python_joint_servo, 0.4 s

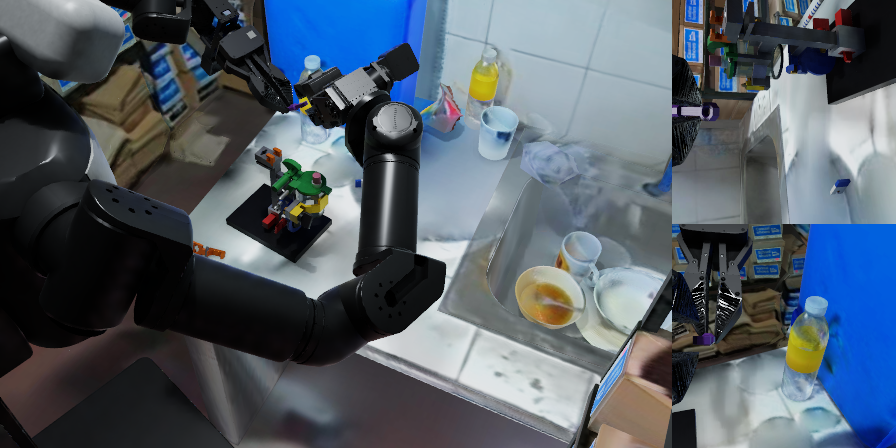R joints -54 -35 45 -95 -148 39 -54, 507 23 260, 26 72 -64, 0 -67 -74, 21. L joints -95 47 -122 -76 -105 17 53, 516 87 210, 0 -90 -44, 100 0 0, 6. Camera -143 -708 1068, 46 46 -76, 71 -70 0
right.servo_j([-0.946, -0.612, 0.782, -1.653, -2.585, 0.677, -0.949])
right.gripper.move(0.021)
left.servo_j([-1.653, 0.827, -2.130, -1.322, -1.830, 0.292, 0.929])
left.gripper.move(0.006)

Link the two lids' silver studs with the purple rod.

right.servo_j([-0.928, -0.543, 0.814, -1.596, -2.504, 0.659, -0.893])
right.gripper.move(0.020)
left.gripper.move(0.000)
